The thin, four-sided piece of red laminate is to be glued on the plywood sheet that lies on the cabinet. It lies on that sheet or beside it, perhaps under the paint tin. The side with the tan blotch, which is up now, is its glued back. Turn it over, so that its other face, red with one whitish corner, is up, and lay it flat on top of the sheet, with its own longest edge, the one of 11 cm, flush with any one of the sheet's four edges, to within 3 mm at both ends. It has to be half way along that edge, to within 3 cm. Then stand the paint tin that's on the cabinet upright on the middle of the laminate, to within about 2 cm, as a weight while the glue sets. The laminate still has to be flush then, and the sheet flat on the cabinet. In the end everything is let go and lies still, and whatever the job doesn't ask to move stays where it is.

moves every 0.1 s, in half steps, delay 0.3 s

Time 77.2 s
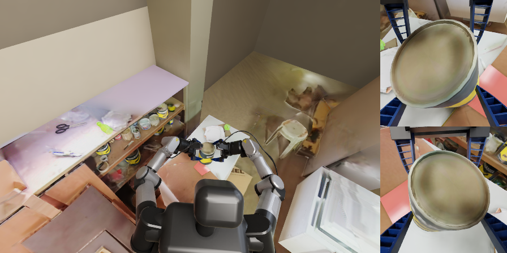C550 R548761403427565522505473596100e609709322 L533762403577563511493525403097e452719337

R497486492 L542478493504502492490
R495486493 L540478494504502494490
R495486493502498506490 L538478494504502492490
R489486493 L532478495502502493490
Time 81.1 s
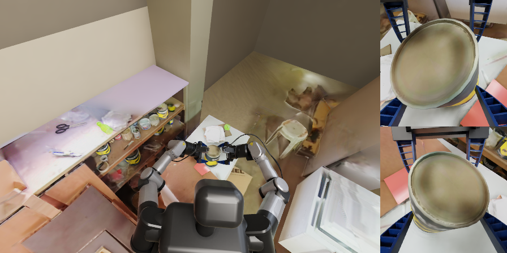C550 R558765400427565522505472596099e614709319 L542768401577563512493527404095e456722336

R474488493 L519476493502502493490
R473488491 L516476492502502493490
R473488491 L516478492502502493490
R473488491 L516478492502502493490
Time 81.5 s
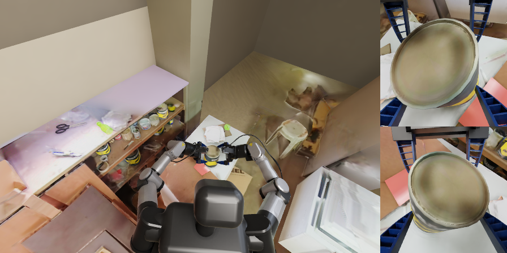C550 R557765399427564522505472596099e614710318 L541768401577563512493527404095e455722335

R473488491 L516478492502502493490
R473488491 L516476492502502493490
R476488492 L517476494502502493490
R476488494 L517478494502502493490
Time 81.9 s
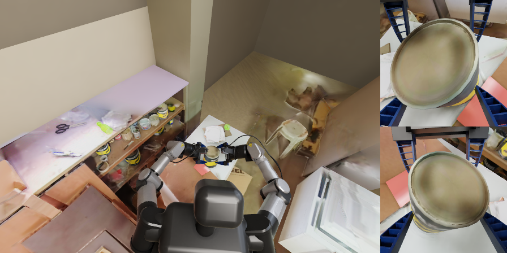C550 R556765399427564522505472596099e615710318 L540768400577563512493527404095e453723335

R476490494 L517478494502502493490
R476490494 L519478493502502493490
R478490493 L519478495502502493490
R479490495 L519478495502502493490
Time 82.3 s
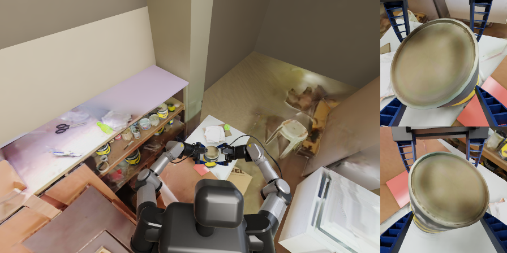C550 R555765398427564522505472596099e615710317 L539768399577562512493527404095e452723335

R479490495 L519478495502502493490
R479490495 L520476497502502493490
R479490495 L520476497502502493490
R479490495 L520476497502502493490
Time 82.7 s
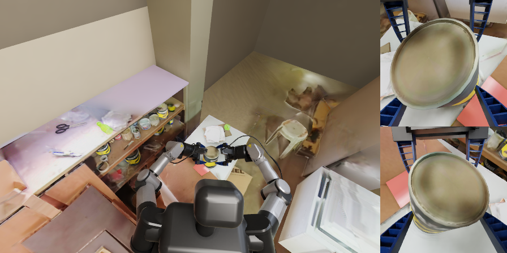C550 R555765398427564522504472596099e615710317 L539768399577562512493527404095e452723334

R479490495 L520476497502502493490
R479490495 L520476497502502493490
R479490495 L520476497502502493490
R479490495 L520476497502502493490
R479490495 L520476497502502493490
R482488498 L523474498502502493490
R485486501 L526472501502502493490
R485474501 L527462503502502493490
R485464501 L524452502502504493490
R476458492 L515446495502502493490
R465458485 L506446487502502493490
R461470480 L499458481504502492504
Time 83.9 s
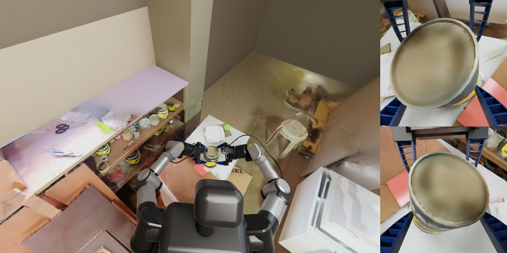C550 R556764398427564522505472596099e615709318 L540766399577562512493526404095e452723335

R459482475 L498468477502502493500
R461486474 L497474475502502493500
R461486474 L497474475502502493500
R461486474 L496474476502504493500
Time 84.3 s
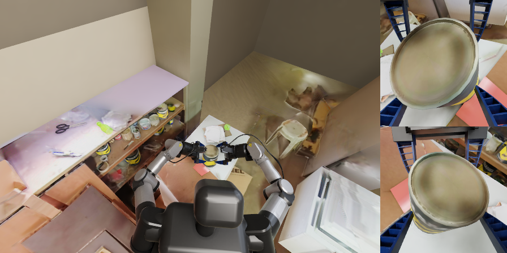C550 R552759396427564522505472596099e618708316 L537762397577563512493526404094e447722334

R461486476 L496474478502504493500
R463488473 L496476476502502493500
R463492473 L497478474502502493500
R463492475 L497480475502502495500
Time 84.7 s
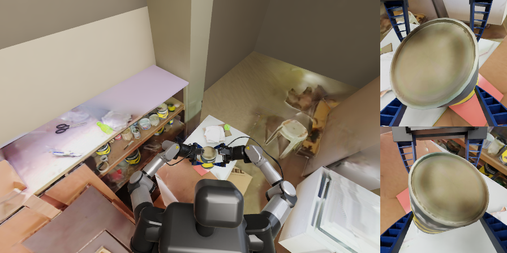C550 R548758392426564522505472596099e620708314 L532761393577562512493527404094e441723331

R466492476 L499480479502502495500
R468492478 L501478480504502492500
R469492479 L502480482502502493500
R472492481 L503478484502502493500
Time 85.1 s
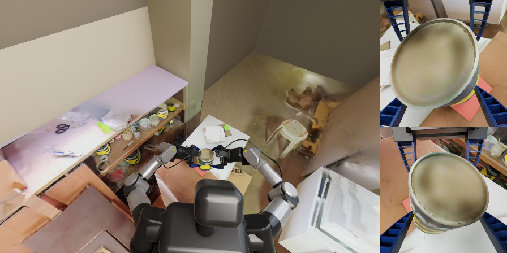C550 R544758388426564522505472596099e622708312 L528761389577563512493526404094e436724328

R476492486 L506478487502502493500
R476494487 L507480489502502493500
R476494487 L507482489502502493500
R476496487 L507482489502502493500
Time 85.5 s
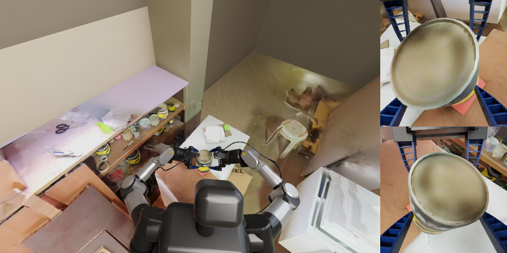C550 R541758385426564522504472596099e623708311 L525761386577562512493527404094e433725326

R478496487 L509482488502502493500
R478494487 L509482490502502493500
R479494489 L509480490502502493500
R479494490 L510480492502502493500
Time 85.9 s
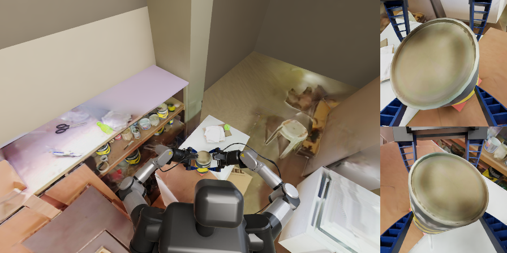C550 R539759384426564522504472596099e623709311 L523762385577563512493526404094e431725324

R481494490 L510480492502502493500e502510495
R482492492 L511480494502502493500
R485496493 L513482495502502495500
R485498493 L513484495502502495500
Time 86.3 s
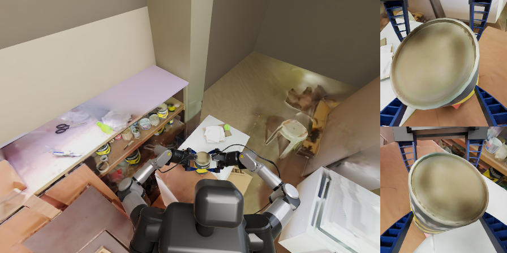C550 R538759382426564522504472596099e623709310 L522762384577562511493526404094e430726323

R485498493 L513486495502502493500
R485500493 L513488495502502493500
R483500495 L514486497502502493500
R483498495 L514486497502502495500
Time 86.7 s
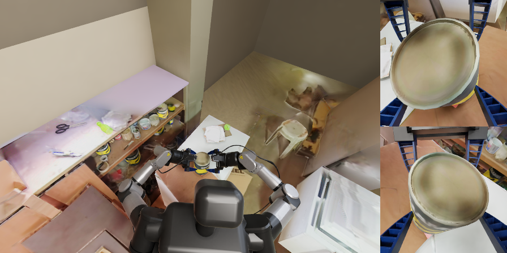C550 R537760382426564522504472596099e623709310 L521763383577562511493526404093e430727322

R485498495 L516486498502502493500
R486500497 L516486498502502493500
R486500497 L516488496502502493500
R486498497 L516486498502502493500
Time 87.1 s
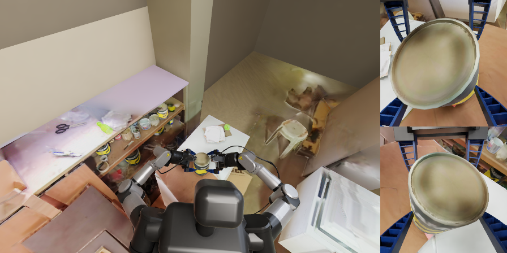C550 R537761382426564522504472596099e623710310 L521764383577562511493527404093e429727322

R485498495 L516484498502502495500
R485496495e493514498 L516484496
R487496494 L516484496
R487494494 L516484496502502493500
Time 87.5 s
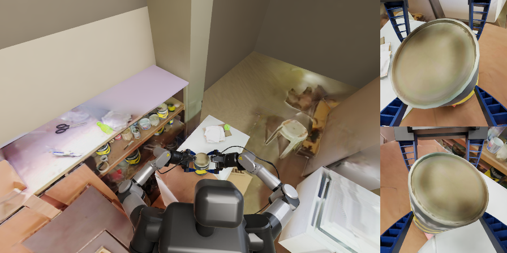C550 R537762382426564522504472596098e623710310 L521765383578562511493527404093e430728321

R487494494 L516484496502502493500
R487494494 L516484496
R487494494 L516484496
R487496494 L516484496
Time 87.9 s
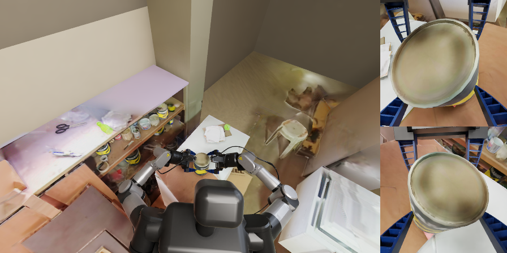C550 R537762382426564522504472596098e622712309 L521765383578562512493527404093e430728321

R487494494 L516484496
R485494495 L516484496
R485494495 L516484496
R487494494 L516484496
R489496493499498503509 L514486497501500496514
R492498495 L509486497
R493496494 L506488498
R499498496501500502514 L500496500
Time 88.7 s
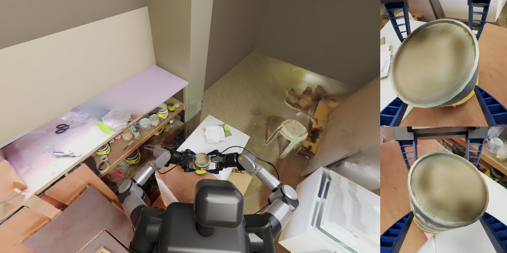C550 R537762382426564522504472596098e622712309 L521764383578562512493527404095e430728321

R503500497 L496498501
L496498501
hold
hold
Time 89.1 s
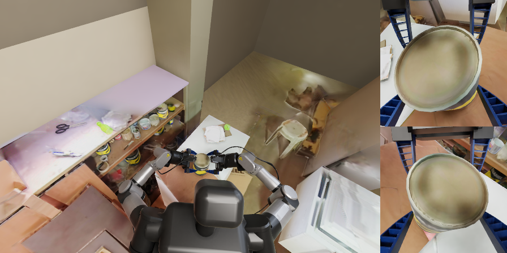C550 R536762381426563522504472596101e623712309 L522763383579560511493528404102e429728321

R498498501
R494500502
R494500502
R496498499
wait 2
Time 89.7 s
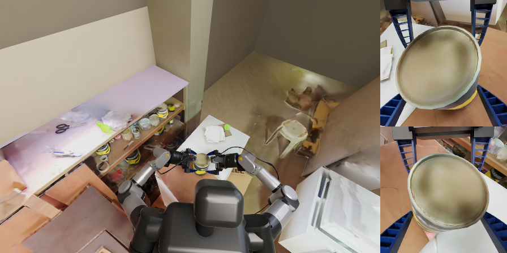C550 R536762381425563522504471596102e623712309 L522763383579560512493528404102e429728321

R500500500
hold
R503500501 L496500501
R506500500 L494500500
R511500500 L490500502
R515502499 L487502500
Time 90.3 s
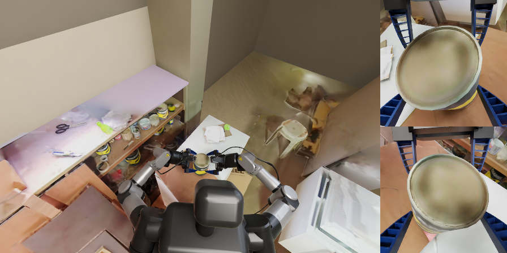C550 R536762381425563522504471596102e623712309 L521763383579560512493528404102e429728321

R519502499 L483502500
R523502500 L479502501
R535498502 L469498503
R543494501 L461494504
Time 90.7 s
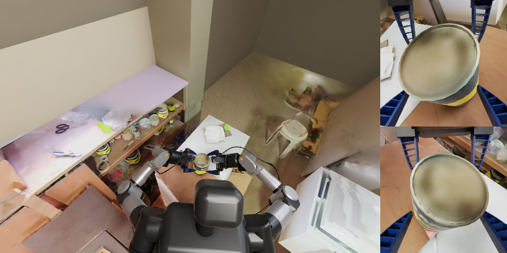C550 R538762380425563521503471596102e624712308 L519763383579560512493528404102e428728320

R552482502 L453482505
R558472500 L448472504
R548476502 L459476504
R535484502 L471484502
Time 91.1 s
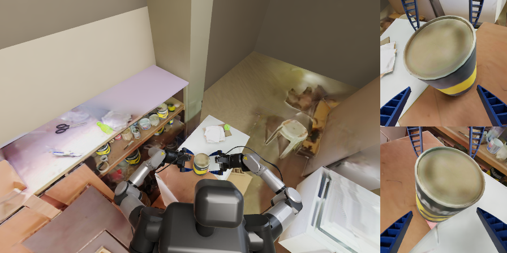C550 R545760379425563521503472596102e626710306 L512761384579560512493528404102e425726319

R518492502 L485494499
R510498505 L494498500
R505502502
R505502502
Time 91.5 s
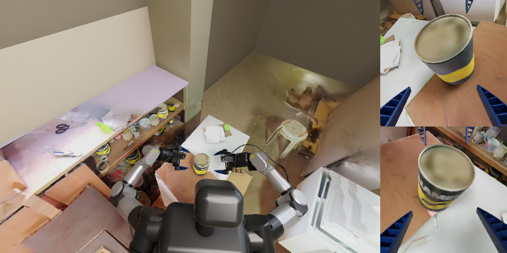C550 R551756379425563521503471596102e629707303 L505757384579560512493528404102e422724318

R505500502
R503500503
R503500503
R503500503
R503500503
R503500503
R503500503
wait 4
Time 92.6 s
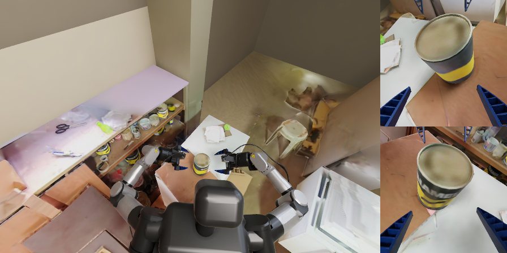C550 R552756380425563521504472596102e629707303 L505757384579560512493528404102e421723318

hold
hold
hold
hold
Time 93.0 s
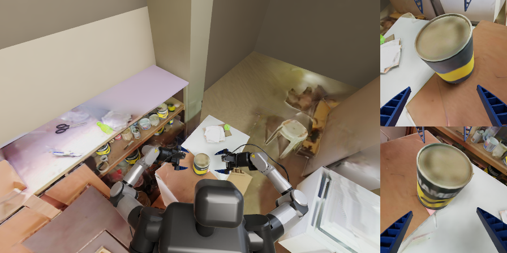C550 R552756380425563522504472596102e629707303 L505757384579560512493528404102e421723318

hold
hold
hold
hold
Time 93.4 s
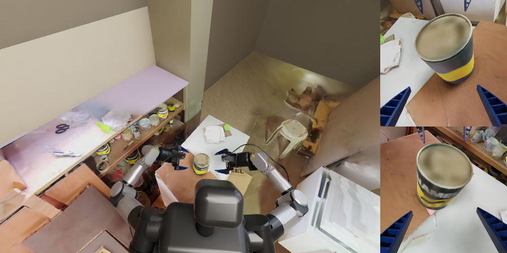C550 R552756380425563522504472596102e629707303 L505757384579560512493528404102e421723318

hold
hold
hold
hold
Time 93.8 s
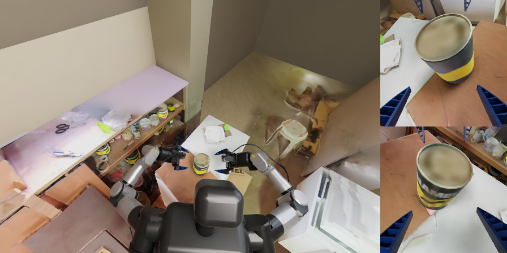C550 R552756380425563522504472596102e629707303 L505757384579560512493528404102e421723318

done
